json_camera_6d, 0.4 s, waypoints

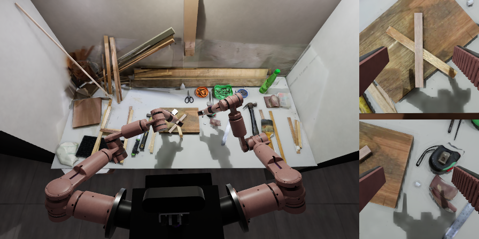R 176 -48 1181, -9 6 99, 97 -23 10, 80. L -22 1 1172, 27 11 96, 76 58 -28, 80. Camera 1175, -1 -44 -90
{"right": {"position": [0.176, -0.048, 1.181], "rotation": [-0.237, -0.971, 0.034, 0.967, -0.232, 0.104], "gripper": 0.080}, "left": {"position": [-0.022, 0.001, 1.172], "rotation": [0.586, -0.807, -0.071, 0.765, 0.580, -0.281], "gripper": 0.080}}

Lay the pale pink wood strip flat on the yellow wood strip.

{"done": true}
